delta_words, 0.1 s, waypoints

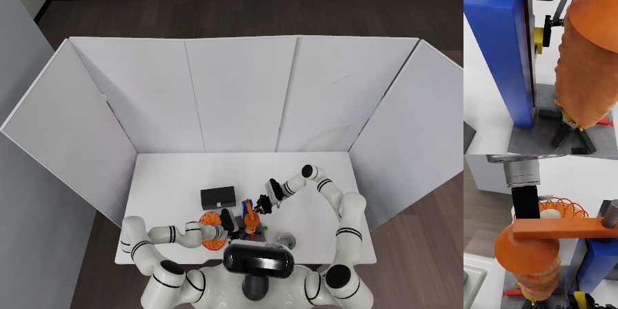R 92 1178 434, -61 78 -16, -25 0 97, 12. L 5 1257 351, 51 83 22, 37 2 -93, 0. Camera 1311, -2 85 53, 100 2 0

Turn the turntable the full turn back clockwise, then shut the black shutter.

R left 7 near 2 tipaway 0 close 12 L left 37 up 30 near 14 tipaway 1 cw 1 tipleft 1
